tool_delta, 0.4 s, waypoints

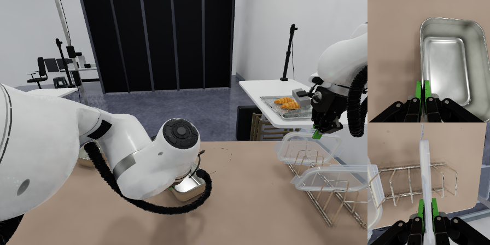R 445 330 566, -7 98 20, 11 -19 98, 13. L -68 451 477, -14 86 50, 85 -15 50, 7. Camera 502, -2 42 91, 100 6 0

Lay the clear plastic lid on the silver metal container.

R503504472500501500487 L500500500500500500493
